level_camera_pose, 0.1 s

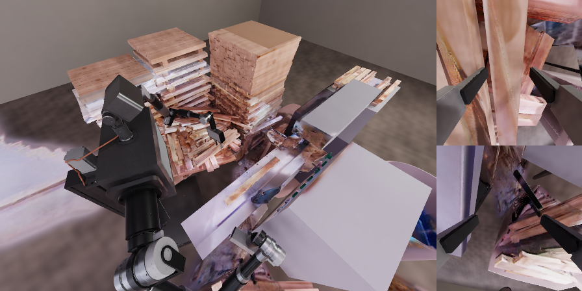R 112 875 60, -6 100 -2, 86 5 -50, 82. L 4 1017 761, 22 96 -19, 65 -29 -70, 55. Camera 930, 0 80 60, 100 0 0
R528719265494600498586505450082 L501754440522596481565471430055

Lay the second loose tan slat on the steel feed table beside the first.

L502757439521596481565472429051
